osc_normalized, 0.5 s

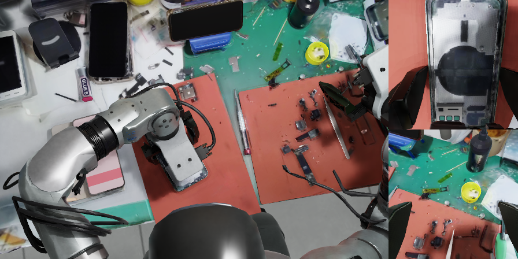R 306 -259 140, 70 37 -62, 42 -91 -7, 82. L 230 39 19, -27 -9 -96, -36 93 2, 70. Camera 110 18 910, 17 -2 -99, -13 -99 0

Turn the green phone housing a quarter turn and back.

[0.000, 0.000, 0.000, 0.000, 0.000, 0.000, -1.00, -0.004, 0.007, 0.004, 0.016, 0.003, 0.553, -0.45]
